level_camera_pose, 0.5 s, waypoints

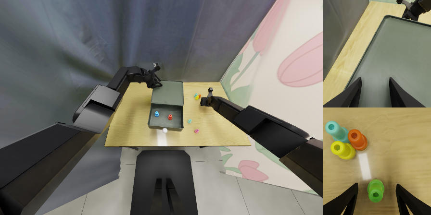R 363 640 410, 5 88 46, 99 0 -11, 55. L -10 446 445, 75 62 23, 28 1 -96, 40. Base. Camera 672, 0 87 49, 100 0 0
R591660352505588546599500489055 L498612361575562523528501404040 B500500500

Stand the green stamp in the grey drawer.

R590660352505589546599500489015 L498614360574564522528500404040
